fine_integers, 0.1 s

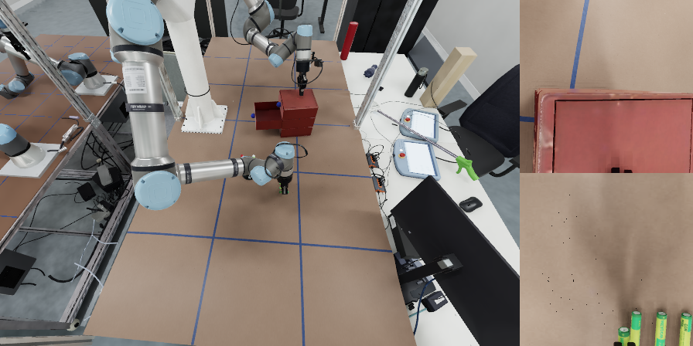R 515 -555 48, 8 0 -100, -2 100 0, 9. L 596 -12 232, 6 -42 -90, 14 -89 43, 8. Camera 431 -1133 1009, -4 58 -82, 100 6 0
51509,-55467,4811,-359,30568,-7,879,59638,-1246,23224,26924,2134,405,824

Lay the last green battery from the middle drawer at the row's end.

51252,-56605,4508,204,30567,-35,39,59643,-1244,23234,26927,2132,399,758
